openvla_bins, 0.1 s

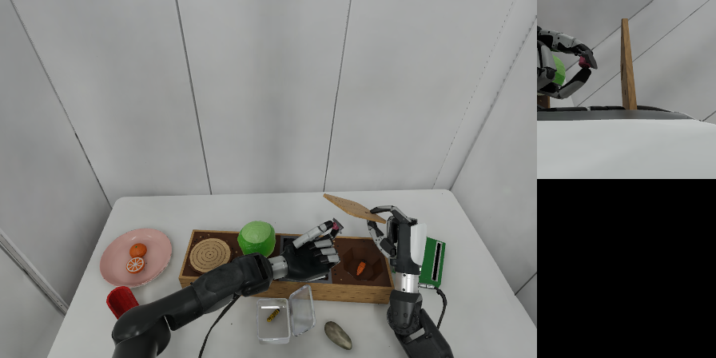R 243 86 778, -85 -48 24, 44 -88 -20, 6, tips -55 143 168, -52 170 164, -41 122 106, -58 127 97, -85 124 93. L 153 107 762, 59 -73 -33, 66 21 72, 13, tips -6 136 183, -6 169 178, 5 124 115, 24 129 113, 45 130 116. Camera 834, -1 -74 -68

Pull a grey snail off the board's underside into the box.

131 124 126 129 139 119 0 128 128 128 128 128 128 128 128 128 128 128 128 128 128 128 125 129 126 140 128 135 10 128 128 128 128 128 128 128 128 128 128 128 128 128 128 128
